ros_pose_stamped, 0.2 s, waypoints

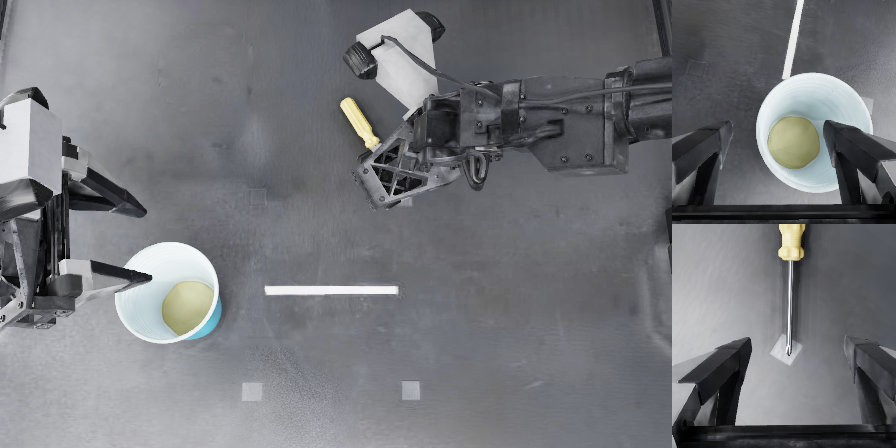R 135 -82 57, 22 17 -96, 54 -84 -3, 57. L 15 169 165, 4 -66 -75, -97 -19 12, 57. Camera -123 -4 691, 28 0 -96, 0 -100 0
right_pose: {position: {x: 0.1351, y: -0.0821, z: 0.0567}, orientation: {x: -0.950, y: -0.278, z: -0.130, w: 0.051}}
right_gripper: {position: 0.0568}
left_pose: {position: {x: 0.0155, y: 0.1685, z: 0.1649}, orientation: {x: 0.734, y: -0.578, z: 0.235, w: 0.267}}
left_gripper: {position: 0.0568}

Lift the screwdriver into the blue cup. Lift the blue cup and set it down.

right_pose: {position: {x: 0.1451, y: -0.0721, z: 0.0547}, orientation: {x: -0.957, y: -0.257, z: -0.130, w: 0.030}}
left_pose: {position: {x: 0.0195, y: 0.1645, z: 0.1569}, orientation: {x: 0.745, y: -0.573, z: 0.228, w: 0.256}}
